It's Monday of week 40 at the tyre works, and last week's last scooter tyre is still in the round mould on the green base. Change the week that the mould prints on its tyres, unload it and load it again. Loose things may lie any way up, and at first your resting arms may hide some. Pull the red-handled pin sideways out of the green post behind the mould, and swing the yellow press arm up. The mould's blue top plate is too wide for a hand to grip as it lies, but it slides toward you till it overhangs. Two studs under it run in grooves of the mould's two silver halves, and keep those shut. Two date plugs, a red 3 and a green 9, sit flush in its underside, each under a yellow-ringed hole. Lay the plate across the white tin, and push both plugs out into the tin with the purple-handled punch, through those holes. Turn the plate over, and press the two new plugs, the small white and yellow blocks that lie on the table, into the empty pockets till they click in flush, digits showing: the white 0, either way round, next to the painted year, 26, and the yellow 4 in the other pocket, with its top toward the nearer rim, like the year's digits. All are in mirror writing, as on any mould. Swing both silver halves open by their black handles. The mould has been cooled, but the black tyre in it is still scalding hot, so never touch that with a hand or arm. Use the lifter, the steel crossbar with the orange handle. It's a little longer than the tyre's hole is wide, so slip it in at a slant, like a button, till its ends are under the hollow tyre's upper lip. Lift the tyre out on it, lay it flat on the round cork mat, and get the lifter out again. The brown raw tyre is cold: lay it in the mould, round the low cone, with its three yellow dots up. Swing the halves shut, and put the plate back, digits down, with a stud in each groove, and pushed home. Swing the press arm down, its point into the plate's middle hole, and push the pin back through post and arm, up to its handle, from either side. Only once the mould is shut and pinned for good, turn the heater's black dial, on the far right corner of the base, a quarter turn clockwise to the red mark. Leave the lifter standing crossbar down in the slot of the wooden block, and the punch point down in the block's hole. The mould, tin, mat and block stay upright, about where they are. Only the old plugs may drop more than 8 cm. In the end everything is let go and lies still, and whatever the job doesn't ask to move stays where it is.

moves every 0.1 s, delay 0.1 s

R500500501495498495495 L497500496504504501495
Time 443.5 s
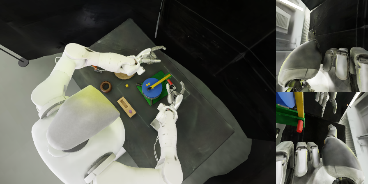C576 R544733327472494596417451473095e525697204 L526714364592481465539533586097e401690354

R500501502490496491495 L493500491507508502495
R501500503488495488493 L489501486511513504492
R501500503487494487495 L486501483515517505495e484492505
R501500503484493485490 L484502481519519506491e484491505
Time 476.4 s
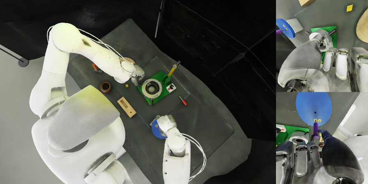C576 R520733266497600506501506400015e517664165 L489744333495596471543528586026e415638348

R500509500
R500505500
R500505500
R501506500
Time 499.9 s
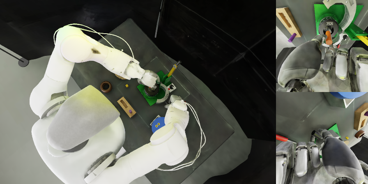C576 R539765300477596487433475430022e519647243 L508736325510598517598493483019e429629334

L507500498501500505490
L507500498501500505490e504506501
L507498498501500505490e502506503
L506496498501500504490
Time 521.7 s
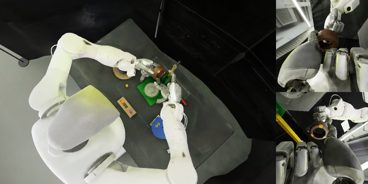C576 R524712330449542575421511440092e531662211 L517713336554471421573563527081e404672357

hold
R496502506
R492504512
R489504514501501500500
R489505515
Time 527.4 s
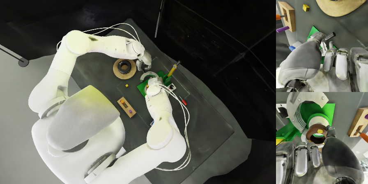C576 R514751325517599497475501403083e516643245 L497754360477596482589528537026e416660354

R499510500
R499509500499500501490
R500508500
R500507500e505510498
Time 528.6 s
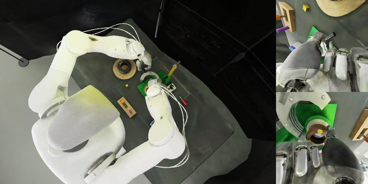C576 R513759325516599496475500403083e517650246 L497754359477596482589528537026e416660354

R500502500
R500502500
R500503500
R500504500
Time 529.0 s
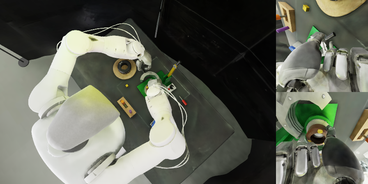C576 R514760325516599496475500403083e518652246 L497754359477596482589528537026e416660354

R500504500
R500503500
R500502500
Re503505497
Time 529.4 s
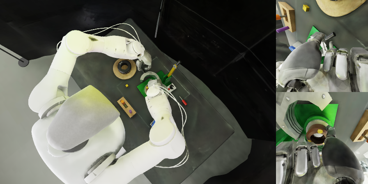C576 R514761325516599496475500403083e518653246 L497754359477596482589528537026e416660354

Re503504497
R501501499499500500514
R502502499499500500509
R501502499500500500508
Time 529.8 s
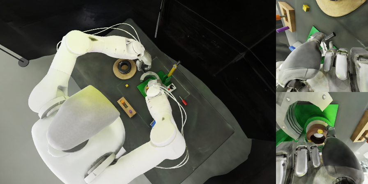C576 R514762325516599495475499403087e519654246 L497754359477596482589528537026e416660354

R500501499500500500506
R501501500500500500506
hold
hold
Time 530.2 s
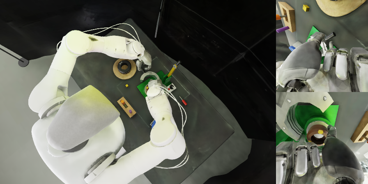C576 R514762325516599495475499403091e519654245 L497754359477596482589528537026e416660354

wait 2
R500489500 L501500501500501500500
R500478500 L501500502
R507466494504502500500
R512460487507504501500
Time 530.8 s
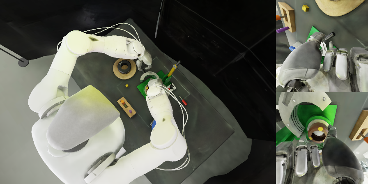C576 R515754324516599497475501403091e521649239 L498754360477596482589528536026e416660353

R527464474515509501485
R537471464521513501485
R541477458520516503477
R542480457518517505485
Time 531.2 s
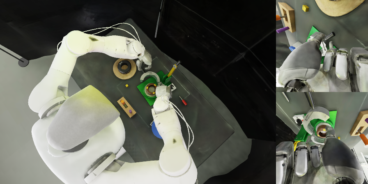C576 R529740311515597520459524412068e526644220 L498754360477596482589528536026e416660353

R533500468503517512477
R523518478490516519484
R510526490484511519483
R503529498481507517491
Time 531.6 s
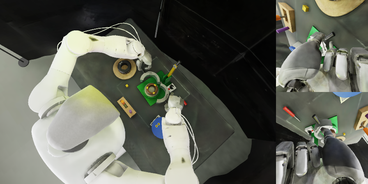C576 R539745300497599510436506423038e528646210 L498754360477596482589528536026e416660353

R500525501483505514490
R499521501486504512495
R499515500490502508495
R499510500493501506500
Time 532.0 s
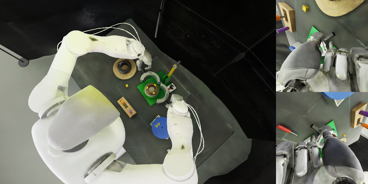C576 R539755300480597490433479429026e528650219 L498754360477596482589528536026e416660353

R499504501497501503500
hold
hold
hold
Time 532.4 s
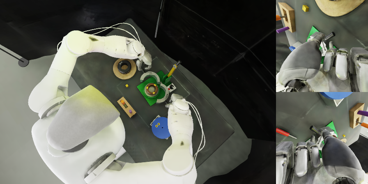C576 R539756300477597487433475430025e528653222 L498754360477596482589528536026e417661353

hold
R500510500 L500510500500501500500
R500520500 L501520500
R500522499 L501521500
R500519499 L500518500
R499511500500500500493 L500510500500501500492
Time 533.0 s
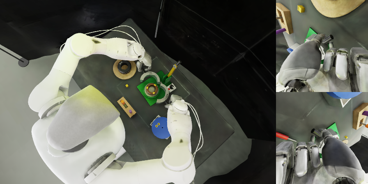C576 R539764300477597488433475430025e529656224 L498762360477596483589528535026e419664353

R499503500500500500493 L500503499500501500492
hold
hold
hold
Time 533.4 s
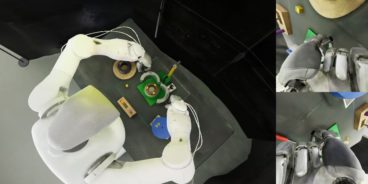C576 R539764300477597488433475430018e529657224 L498763360476596483589528535018e418665353

hold
R493500498500505500500 L497500494500495499500
R487500496500510500500 L493500488500490499500
R483500496500512500500 L491500485499487500500
R482500497500513500500 L491499483499486500500
R481500498500513501500 L492499482499487500500
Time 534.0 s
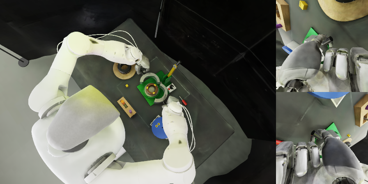C576 R533764299476597492422476443018e529656222 L494763355480596479582528550018e413664355

R481500498500513501500 L492500482499487500500
R481500500500514500500 L493500482499486500500
R480500501500514500500e496492512 L494499482499486500500
R480500502500513500500e494489517 L495499481500487499500
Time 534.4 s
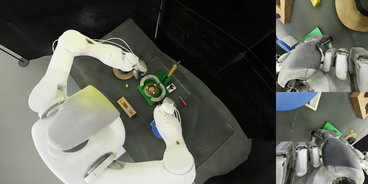C576 R525764299474597497411475461018e528655224 L491763347485596475570528566018e409663356

R481499502500512500500 L496500481500487499500
R481500503500513500500 L497500481499487500500
R481500504500513500500e484482532 L498499481499486500500e511490496
R483500505500511500500 L499499483500488500500e516486495
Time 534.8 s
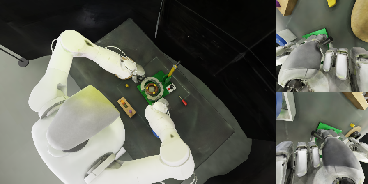C576 R518764300474596503405475479018e525651232 L489763339491595472555528578018e410662356

R485500505499510500500 L500499485501490500500
R488500504500508500500e485490522 L500500488500492500500
R491500503500505500500 L501499492500494500500
R493500503500505500500 L501499493500495500500e518485490
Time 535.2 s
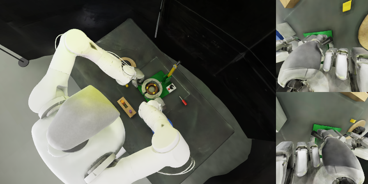C576 R513764302474596505404475491018e519647242 L489763334494596471545528585018e417656352

R493500503500505500500e489494514 L501500493500495500500e517486489
R497500501500501500507e488491513 L501500497500499500507
R501500499500497500507 L500499501500503500507
hold
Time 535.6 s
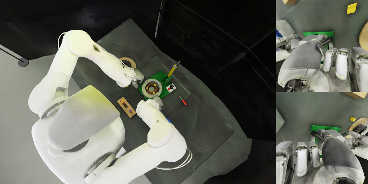C576 R512764302474596506403475493021e516645245 L489763333495596471543528586021e421652350

Le506493495
Le506494495
hold
hold
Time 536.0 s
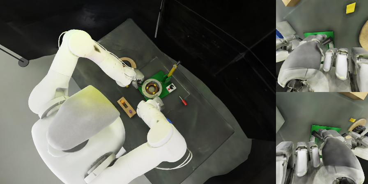C576 R512764302474596506404475493021e516644245 L489763333494596471544528585022e422650349

hold
R500489500
R500478500
R501467490500503502500e490466488
R502461479500505504500e489458478
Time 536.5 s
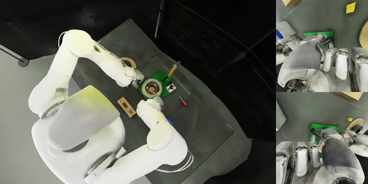C576 R512756300473596506404473495021e516637239 L489763334495596471544528585022e422650349

R504467463501507507500
R505476448502511511500
R504481442503514514500
R503482443504515515500e497479439
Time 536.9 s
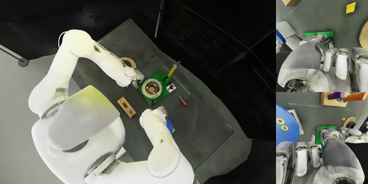C576 R513745280460591513409459507021e515625220 L489763334495596471544528585022e422650349

R502485443507516518506e492484436
R503487443509518519506
R500492449510520520505
R499496456511520520500
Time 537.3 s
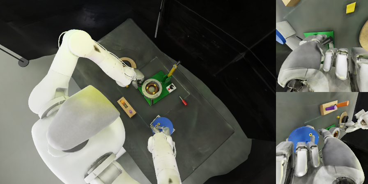C576 R514740255443574536428434523027e513621195 L489763334495596471544528585022e422650349

R499501465513520519500e492491499
R501504469513520518500e501502498
R498508476513520518500
R497511482513521517500
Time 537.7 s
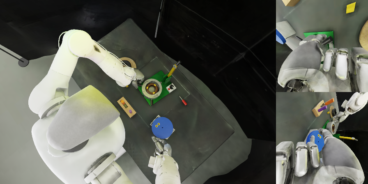C576 R513741243441547566458413524028e512624187 L489763334495596471544528585022e422650349

R496515490514522516505e518530489
R496517495514522516505e521535494
R495522501513521515500
R494524509512521513500
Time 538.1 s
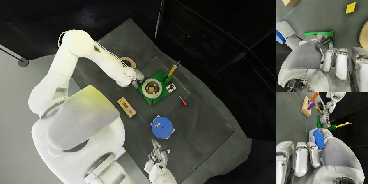C576 R512748240459518589486402514032e518638179 L489763334495596471544528585022e422650349

R494522513510518510500e503549471
R495520514509515507500e497546472
R497514510506510505500
R498510507504507504500
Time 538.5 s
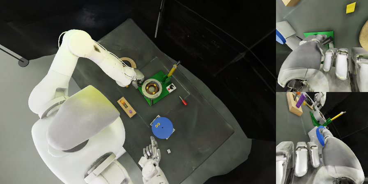C576 R510756246478503597499400502032e518655168 L489763334495596471544528585022e422650349

R499505503501504502500
hold
hold
hold
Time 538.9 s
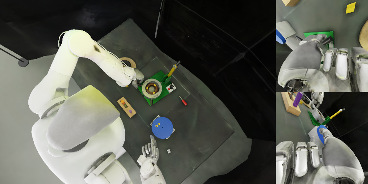C576 R510757246481501598501400501032e517660164 L489763334495596471544528585022e422650349

hold
R509500506
R517499513
R517499513
R515500511
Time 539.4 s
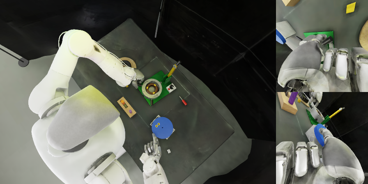C576 R515757250481501598501400502032e516661163 L489763334495596471544528585022e422650349

R510500507500500500489
R505501504500500500489
R501501501500500500495
hold
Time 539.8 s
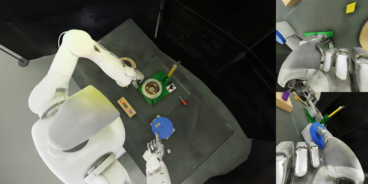C576 R518757252481501598501400502022e515663162 L489763334495596471544528585022e422650349

R500500500500499500478
R500500500500499500478
R500500500500500500485
R500500500500500500485
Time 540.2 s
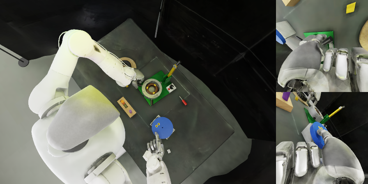C576 R518757252481502598501400502017e515662163 L489763334495596471544528585022e422648348

R500500500500500500485
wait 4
R499490501501500501490 L500489500
R498480501 L500478500
R491478507504498507490 L502465501502505495500e494465491
R483479513508497515490 L503456502505511491500e490456487
R476476519511497521490e503500505 L505458503508517486500
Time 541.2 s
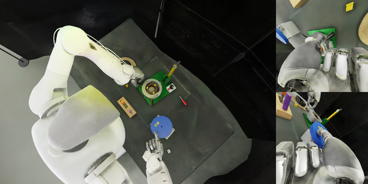C576 R514748255479492597513401495017e517657166 L490749334498597475552522582022e418639347

R471472522513497524490e502506501 L505465503509521482500
R468470527514495524490 L504469503509522481500e484478494
R469467532515494523490 L504469503509522481500e486481493
R475466538515491516490 L504470502510523482506
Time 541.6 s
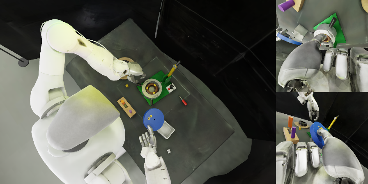C576 R500735268479465591547415478017e519662168 L492735335519597485578494562022e411629344

R482467542515490509490e533499550 L504470502510522482506
R483469548515487502490e539492566 L505470502509522481500
R489473547513487495490 L504470503509522481500
R495479538510490493490 L504471503510522482500
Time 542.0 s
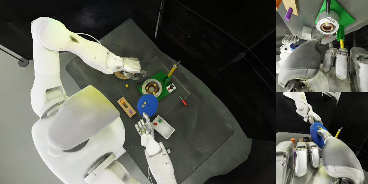C576 R495721287467446577554422469017e526665181 L493722335541590489588464530027e404627345

R497482531508492494490 L504471503510523482500e473514514
R498487522506494496490 L504471503509523481505e469521519
R498492515504496497490 L503471504508521481505
R499496507502498499490 L504472502509521482500
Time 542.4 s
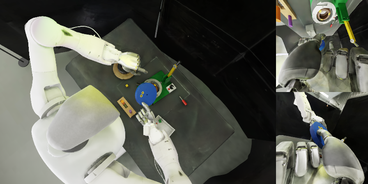C576 R494715297456442569551421467017e530663193 L495709336560578483578438494031e395633350

R500499502 L504473502509521483500e485524513
L503479498508518485500e480533516
L502485496506515487500
L503497485504510492500
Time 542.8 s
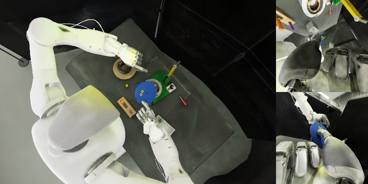C576 R494715297456442568552421466017e530663194 L497699335571565473557425467031e390641354

L503508475502505496500
L502509477e499515504
L501508484e496515504
L500505493
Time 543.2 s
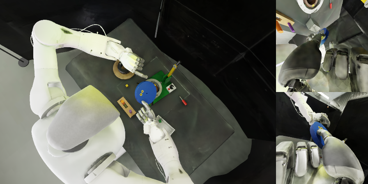C576 R494715297456442568552421466017e530663194 L498703327572563471552423463031e389648356

L500502498
hold
hold
L501503494
L502506487502500500500
